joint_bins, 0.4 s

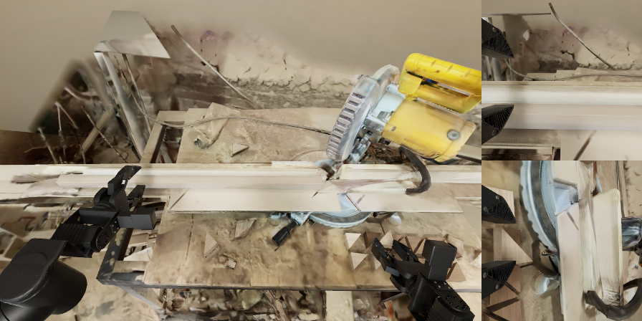R joints -7 -42 11 -119 -54 51 -15, 544 -216 78, 77 27 -57, 33 -94 0, 49. L joints 60 37 39 -148 -38 36 -23, 354 503 186, 85 33 -40, -36 -18 -92, 61. Camera 131 48 749, 57 29 -77, 45 -89 0

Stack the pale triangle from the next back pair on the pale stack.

131 128 130 115 125 134 124 83 128 128 128 128 128 128 128 147
